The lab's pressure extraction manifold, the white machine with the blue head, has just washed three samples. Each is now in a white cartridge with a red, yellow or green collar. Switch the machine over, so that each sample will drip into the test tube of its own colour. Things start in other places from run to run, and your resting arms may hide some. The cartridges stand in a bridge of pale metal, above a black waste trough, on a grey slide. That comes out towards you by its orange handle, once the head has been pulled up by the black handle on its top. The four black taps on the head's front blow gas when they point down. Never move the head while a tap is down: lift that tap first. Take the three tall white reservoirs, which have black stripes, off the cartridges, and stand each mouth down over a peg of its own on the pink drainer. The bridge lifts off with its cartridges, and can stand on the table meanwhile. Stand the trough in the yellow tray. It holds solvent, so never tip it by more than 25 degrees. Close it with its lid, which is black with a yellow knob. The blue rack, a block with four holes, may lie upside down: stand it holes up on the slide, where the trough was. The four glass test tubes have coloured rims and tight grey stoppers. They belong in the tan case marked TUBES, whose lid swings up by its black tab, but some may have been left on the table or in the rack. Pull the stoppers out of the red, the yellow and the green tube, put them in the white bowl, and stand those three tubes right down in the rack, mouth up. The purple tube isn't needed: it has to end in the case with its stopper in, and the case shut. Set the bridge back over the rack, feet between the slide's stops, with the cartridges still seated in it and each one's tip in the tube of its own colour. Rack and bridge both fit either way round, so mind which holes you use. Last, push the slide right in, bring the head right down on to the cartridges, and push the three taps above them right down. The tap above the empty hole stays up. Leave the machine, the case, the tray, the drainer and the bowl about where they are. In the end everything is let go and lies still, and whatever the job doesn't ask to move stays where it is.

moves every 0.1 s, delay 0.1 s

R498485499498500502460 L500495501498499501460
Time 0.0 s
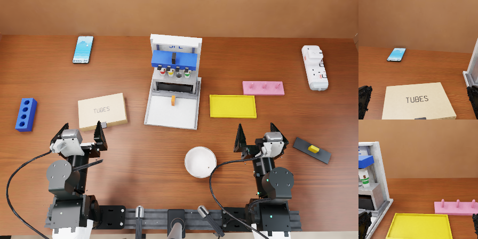C566 R557669322494504600600504506078 L430669325495511599600499505078

R496470499496500504460 L499491503496497503460
R491450505491500506468 L498503507486495506473
R488437511489501508486 L495512510480491509491
R483438523485502509493 L492523511475489514495
R481441531483504509500 L490527510473487518500
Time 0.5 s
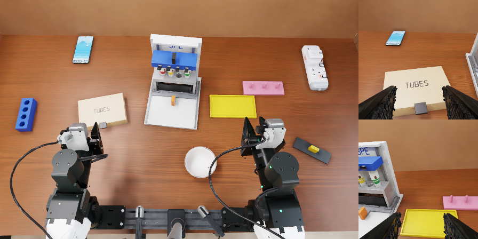C566 R550655327489526596599513508035 L432680328490539592599510507041

R474447541483506506500 L489522509475487523500
R468451546485508505500 L490517510478488526500
R459461550487508502500 L492513509482490529500
R455468552488509500500 L493512509484491531500
R448479550490509498500 L496508508487494534500
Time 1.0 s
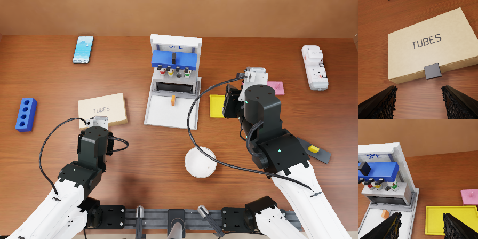C566 R534644345490552585599515502035 L433695330469561573591542503041

R443485548492509497500 L498504509489495535500
R439494542495509496500 L501500510492498536500
R438501538496509495500 L504498511494499537500
R443508531498508494500 L507498509496502538500
R448511529500507495500 L510497509498504539500
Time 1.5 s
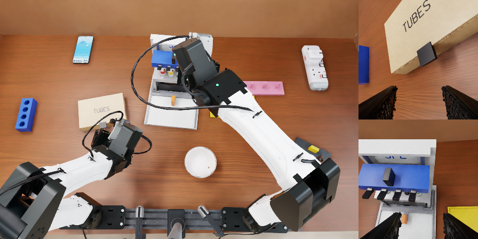C566 R507648361499566575600505496035 L435705330444555562561578486041

R461511526503506496500 L512496510501506538500
R470510526504506498500 L515496512503508537500
R487508525503504499500 L504495511503506532500
R498507526502501500500 L492495509502503527500
R502505515502502499500 L487497507499501519500
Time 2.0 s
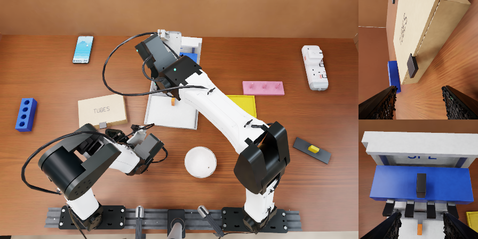C566 R495657370505568573600501493035 L440709334435531570527595483041

R502506506502503498500 L485502503494501516500
R499505502502502498500 L486502503494500512500
R500505503502502498500 L488500503495500510500
R500505502501502498500 L489501502495500508500
R499504502501502498500 L490502502495500506500
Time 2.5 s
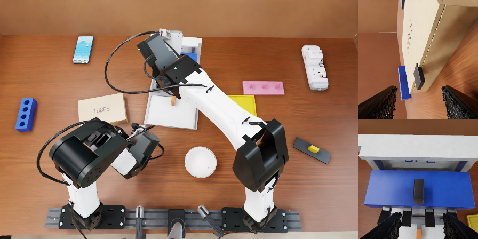C566 R497658371506567574600501492035 L437710336434526571518597482041

R499504502 L494499499498499506500
R499504502 L498497497501498505500
R499504502 L499497497502498503500
R499504502 L498496498503498503500
R499504502 L499496499503498502500
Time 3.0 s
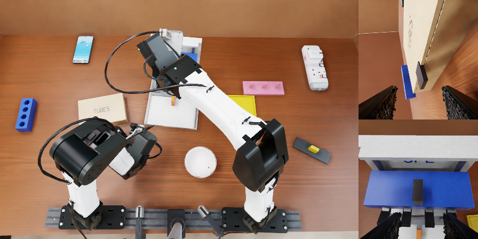C566 R497658371507567574600500491035 L435710336433525570515597480041

R498503502 L499497498503498502500
R498501501 L499497498502499502500
R499498501 L499497499502499502500
R499497501 L499498498502499502500
R499497501 L499498498502499502500
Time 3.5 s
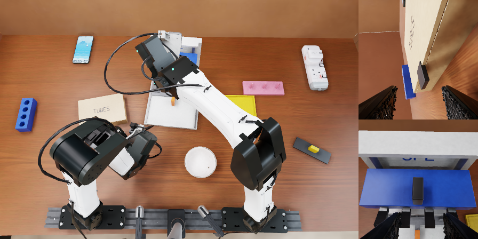C566 R497659371508567574599498490035 L435709336433524570515597481041

R499497501 L499498498502499502500
R499497501 L499498499502499502500
R499497501 L499498499501499503500
R499497501 L499498498501498503500
R499497501 L499499498501498503500
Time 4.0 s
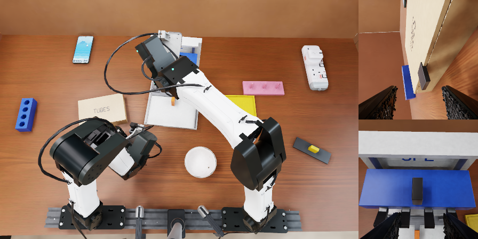C566 R497659371509567574599498490035 L435710336433524570515597480041

R499497501 L499498499502498502500
R499497501 L501497500503499501500
R499497501 L501497500503499501500
R499497501 L501497500503499501500
R499497501 L500497500503499501500
R499497501 L500497500503499501500
R499498500 L500497500502499502500
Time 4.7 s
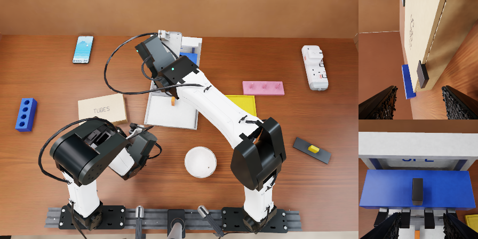C566 R497659372508567574599499490035 L435709336433524570515597481041

L499498499501499502500
L499498499502499502500
L499498499502498502500
L499498499501498502500
L499498499501498502500
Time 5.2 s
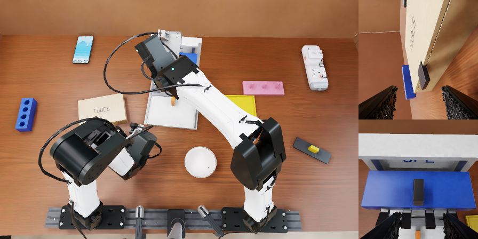C566 R496659372508567574599499490035 L435710335433524570514597479041

L501497501503499501500
L501496502504499501500
L501496501503499501500
L500498499501499502500
L499498499501499502500
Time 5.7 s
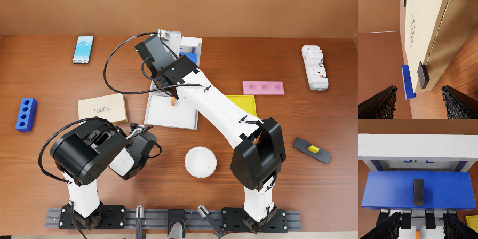C566 R496659372508567574599499490035 L435710336433524570514597480041

L500497500502499502500
L500497500502499502500
R502504508500499500500 L497500502500499501500
R503509516499498500500 L494503505499499501500
R503511520499498500500 L493504507
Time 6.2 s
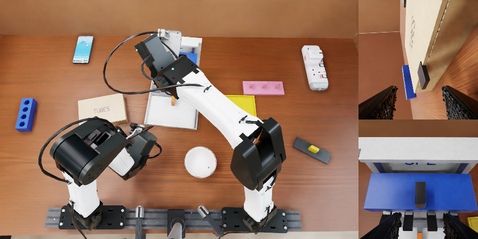C566 R496658373507565576600501490035 L436709337433524571515597482041

R503512522499497500500 L490505506497500502500
R502508521 L490505505497500503500
R501505520500497501500 L491505505496501503500
R501505518 L492505504496501504500
R502507517 L493505503496501503500
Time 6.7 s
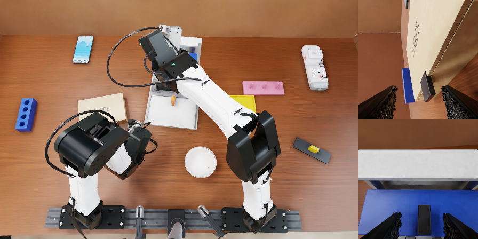C566 R496661381506564577600502491035 L433709340433523571516597484041

R503515507497499498500 L494505503496500503500
R503521498496500497500 L494504503497500502500
R503518495497500497500 L495503503
R505517496497501497500 L495503503
R505514496497500497500 L495503503
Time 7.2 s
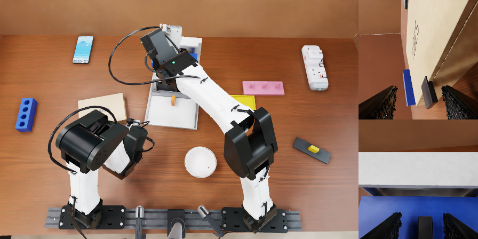C566 R496664382507564576600501490035 L431710342434523571514597481041

R504512497497500498500 L495504504
R504512497497500498500 L497502501500499501500
R504512497497500498500 L499500498502498501500
R504512497497500498500 L500498498503498501500
R504512497497500498500 L499499498502498501500
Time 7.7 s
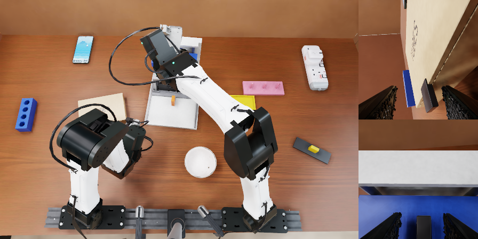C566 R497664382507564576600501490035 L431710342433523571514597481041

R504512497497500498500 L498499498502498501500
R503510497497500498500 L498499498
R502507498 L498500498
R502505499 L498500497
R502505499 L498500497
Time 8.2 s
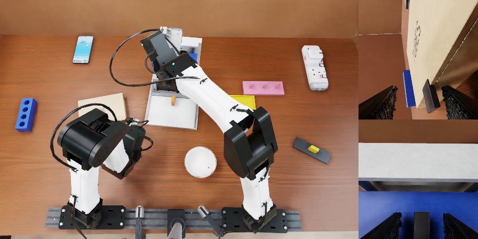C566 R497666382508565575600499490035 L431710342433523571514597482041

R502505499 L498500498
R502505499 L498500498
R502505499 L498500498
R502505499 L498500498
R501504499 L498500498
R500503500 L499499498
R500503500
R501502500
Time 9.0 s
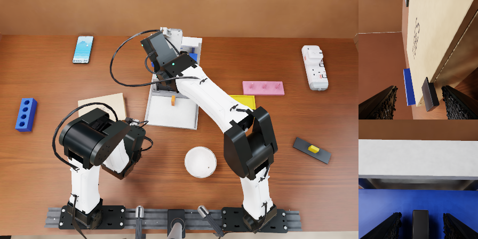C566 R497666381508566575599499490035 L430710342432522570514598483041

hold
hold
hold
hold
hold
R500501500500500500465
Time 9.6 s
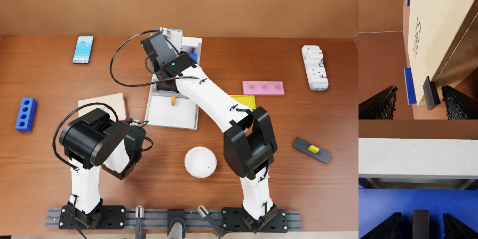C566 R497667381508566574600499490023 L430710341432521570513598483041

R499501500500500500465
R500500500500500500489
R501500500500500500489
R501500500500500500489
R503471503508502503490 L500493501
R505442506515504506490 L501485502
R505431505516504507490 L500476505501501498500
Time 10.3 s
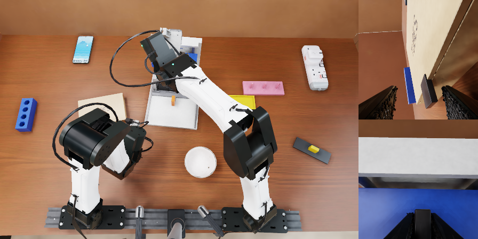C566 R497667381508566574600499490012 L430709341431522569511597480041

R505420505516504508490 L499470507502501497500
R505416505516504508490 L501466512503502496500
R505413504517504508490 L502463517505502496500
R505420504517504507490 L501462520504504495500
R506422504517504507490 L499462521502505495500
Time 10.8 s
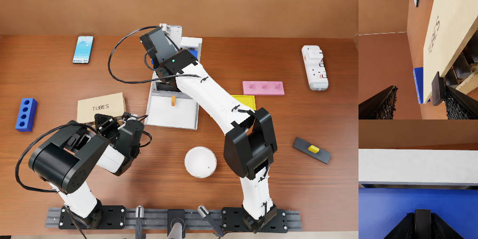C566 R497662381508566574600499491012 L430698343433523570513597481041

R508417504518505508490 L498462522500508495500
R509413505520506509490 L498462524500510495500
R510410505521506510490 L497462527499511495500
R511405504523507510490 L497462530498513495500
R512397504525507511490 L497462533498514495500
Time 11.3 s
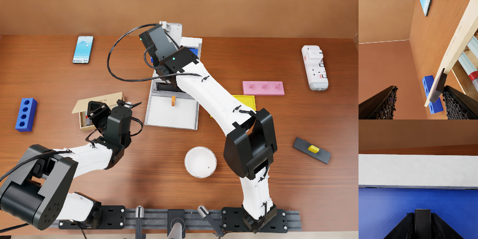C566 R497661381508566574600499491012 L427685350441531574517595474041

R514390503526508512490 L498462535498514494500
R514398504525508511490 L499469537496515495500
R514407504524508510490 L499474539496515495500
R514407504524508510490 L500478536497515495500
R514407504524508510490 L501481534498514496500
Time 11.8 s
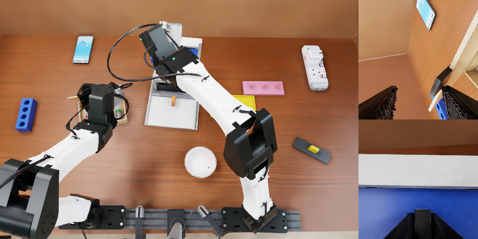C566 R497661381508567574600499491012 L425678360450539577518592465041

R506460501510504504490 L501486531498513497500
R499513499497499498490 L501488531497512497500
R499511499 L500489530497512497500
R500509500 L499490531498511497500
R500509500 L499492530498511497500
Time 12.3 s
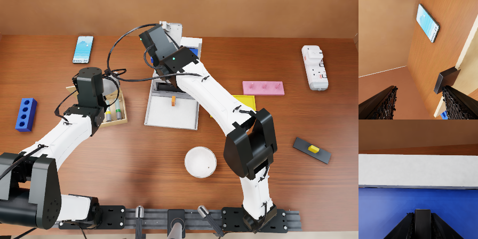C566 R497661381508567574600499491012 L423675369459546579518589458041

R500509500 L499493530498511497500
R499509500 L499493528499511497500
R499509500 L499492527499510498500
R499509500 L502500515499507498500
R500509500 L505508505500504498500
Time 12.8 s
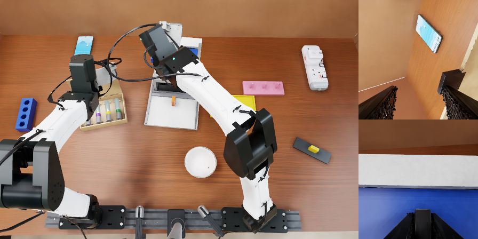C566 R497661381508567574600499491012 L422674377465550580517587453041

R500509500 L504509501
R499509500 L503509501
R499509500 L502509500
R500509500 L502508501
R500509500 L502508501
R499509500 L502507501
R499508500 L502507501
R499509500 L502507501
R500508500 L502507501
R500509500 L502507501
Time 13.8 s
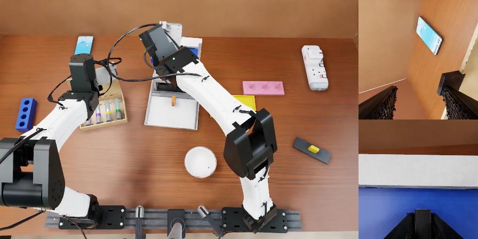C566 R497661381508567574600499491012 L422675377466549580517587454041

R500509500 L502507501
R499509500 L502506501
R499509500 L501502501
R499509500
R499509500
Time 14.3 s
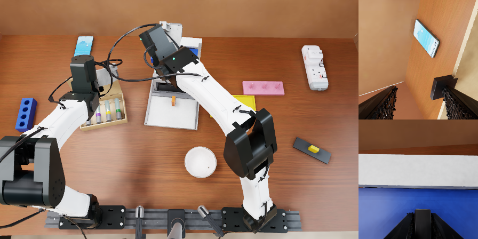C566 R497661381508567574600499491012 L423677377468550580517586453041

R500509500
R500509500
R500508500498500499519
R500508500498500499519
R499507500498500499514
R499503499
R499503499
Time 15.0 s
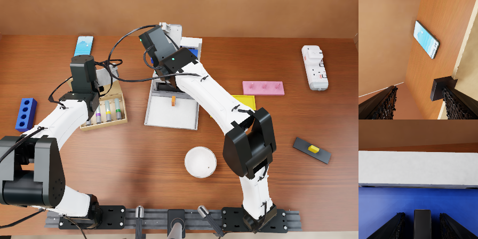C566 R497662381509567574600498490029 L424677377469550581517586453041

R499503500
R501481490502500502500
R504459480505500504500
R503454471505500504500
R501450465505500504500
R497466462509500506506
R497486458510501506506
R499512455510502505500
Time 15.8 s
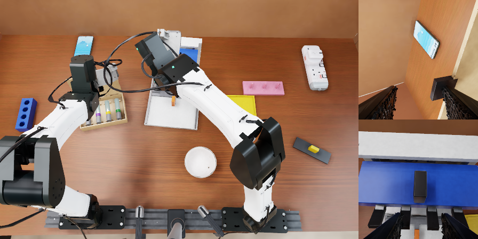C566 R496660368507567574600498493034 L424677377469550581517586453041

R501527456509503504500
R501549465507503502500
R499562474506503500500
R499559483506503500500
R499555488506503500500
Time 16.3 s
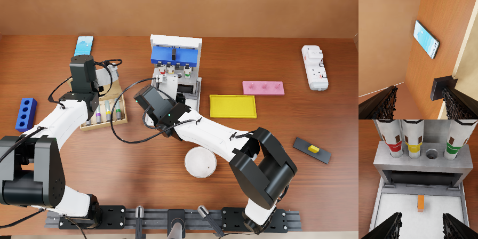C566 R494691353506563577600498493034 L424677377469550581517586453041

R504544500504502500500
R507534510503501500500
R500509522504501502500
R493492529505500504500
R493488517505500503500
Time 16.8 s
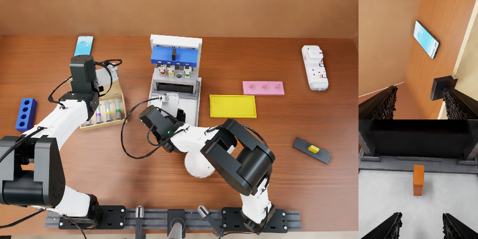C566 R496707354509563577600496492034 L424677377469550581517586453041

R494488506505501502500
R495488502505501502500
R496488503505501502500
R496488503504501502500
R495488503504501502500
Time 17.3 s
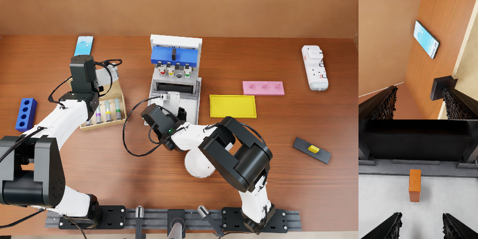C566 R496707355509562578600497491034 L424677377469550581517586453041

R495488503504501502500
R495488503504501502500
R495488503504501502500
R495488503504501502500
R495488503504501502500
R495488503504501502500
R496488503503500502500
R496489504503500502500
R497490504502500502500
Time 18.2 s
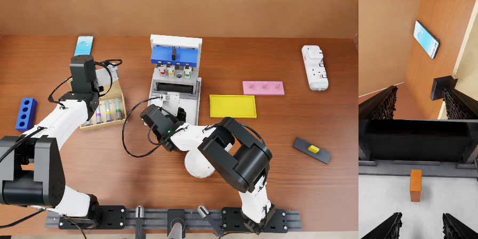C566 R496707355509561579600497491034 L424677377469550581517586453041

R497490504
R497490503
R497491503
R497490503
R497491503
R497490503
R497490503
R497490503
R497491503
R497490503
R497491503
R497491503
R495490515502499503500
R492490526503499504500
R492494530502498504500
R496503528
